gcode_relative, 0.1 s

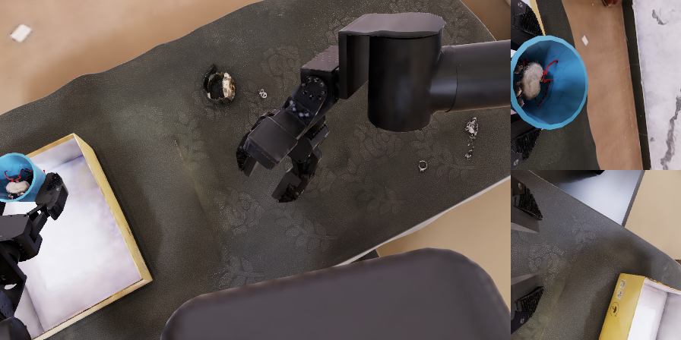R 286 -65 197, -22 48 -85, 91 41 0, 49. L 475 292 172, 79 -25 -56, -30 -95 0, 64. Camera 158 11 928, 21 -10 -97, -44 -90 0

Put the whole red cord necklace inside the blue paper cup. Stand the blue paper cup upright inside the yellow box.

T1 G91 G1 X0.0 Y0.0 Z0.0 A0.0 B0.0 C0.0 S50.2
T2 G91 G1 X0.9 Y0.7 Z-10.0 A0.0 B-0.3 C0.0 S51.7
